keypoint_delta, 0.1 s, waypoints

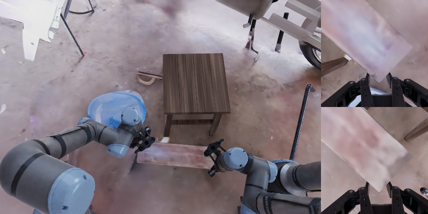R 253 1188 212, -4 100 7, 78 -1 62, 43. L -116 1189 337, 4 100 -6, -78 -1 -63, 42. Camera 1381, -1 91 41, 100 1 0

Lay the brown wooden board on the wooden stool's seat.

R540390511528500526466501475 L542392504533500523472499473
